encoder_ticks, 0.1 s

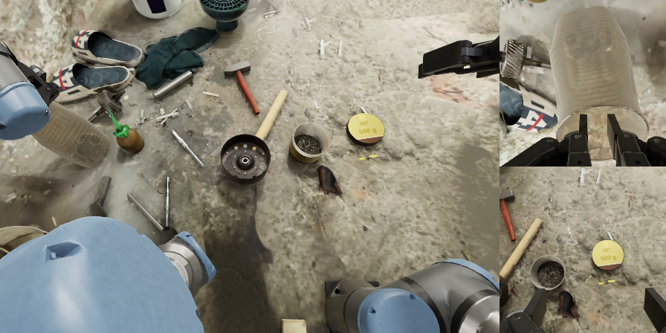R joints -71 -54 -111 -76 83 15, 375 -309 417, 49 3 -87, 3 -100 -2, 87. L joints -51 -80 -120 -48 98 160, 437 500 237, 20 35 -92, -87 49 0, 20. Camera 77 2 745, 39 0 -92, 0 -100 0
1237,1437,779,1182,2988,2215,87,1470,1137,683,1508,3164,3868,20

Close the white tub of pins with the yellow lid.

1208,1425,770,1205,3008,2178,87,1470,1144,696,1488,3163,3868,19
